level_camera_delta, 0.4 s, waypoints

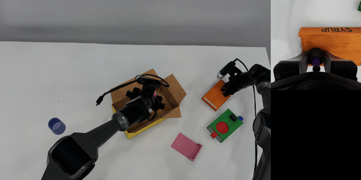R 413 1019 472, -20 96 21, -73 0 -69, 26. L 59 903 382, 18 80 56, -93 -3 35, 59. Camera 1065, 1 91 41, 100 -1 0

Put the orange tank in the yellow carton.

R500500500500500500474 L520511514495492499489
